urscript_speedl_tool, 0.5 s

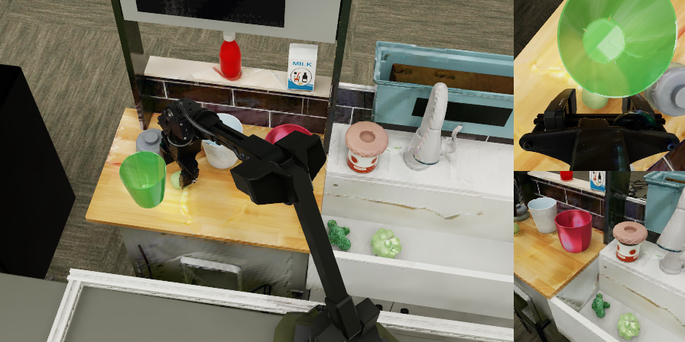R -135 899 638, -12 99 2, -57 -8 82, 48. Camera 1091, 0 82 58, 100 0 0

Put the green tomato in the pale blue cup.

speedl(in_tool([0.004, 0.005, 0.035, 0.00, 0.00, 0.00]), a=5)
rq_move(14)
